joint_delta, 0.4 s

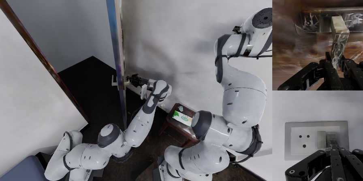R joints -27 1 4 -72 -16 136 14, 643 -653 811, 75 -51 -43, 56 83 0, 0. L joints 85 -64 -103 -73 27 81 -6, 530 47 469, 28 96 0, 0 0 100, 18. Camera -92 -47 1074, 64 2 -77, 8 -100 3

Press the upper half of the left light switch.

R499514499504500513500501 L499501502497500502500482
